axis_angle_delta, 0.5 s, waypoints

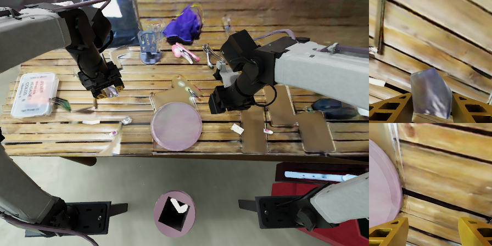R 294 -125 543, 6 22 -97, 21 -96 -20, 44. L 360 220 547, -1 0 -100, 45 -89 0, 33. Camera 49 1 1037, 37 -2 -93, -3 -100 1

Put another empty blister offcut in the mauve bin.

right position: 9.7 -5.4 -1.3; rotation: -0.46 0.24 -0.85 26.2; gripper: 4.3
left position: -0.4 -0.2 0.1; rotation: -0.03 -0.12 -0.99 1.0; gripper: 3.2
